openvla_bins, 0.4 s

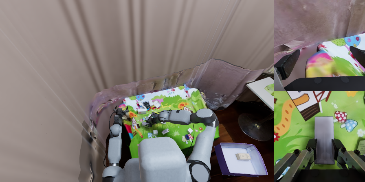R 92 345 1341, -46 44 78, 28 -76 59, 27. L -149 149 1335, 8 -59 80, 100 4 -7, 100. Camera 1290, -3 -62 -78

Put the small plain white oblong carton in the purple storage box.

128 118 117 128 128 128 0 128 128 128 128 128 128 255
